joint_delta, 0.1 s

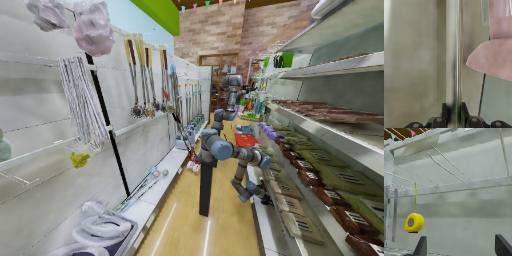R joints 164 -102 -122 71 48 -20, -440 -758 1044, -83 -45 34, -47 88 1, 79. L joints -234 -205 -73 54 70 -75, -608 200 49, -75 -13 -64, -63 -15 76, 18. Camera -112 1117 1093, 29 -89 -37, -95 -31 0

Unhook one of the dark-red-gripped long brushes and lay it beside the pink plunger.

R506496507495491504499 L484476563465512488482
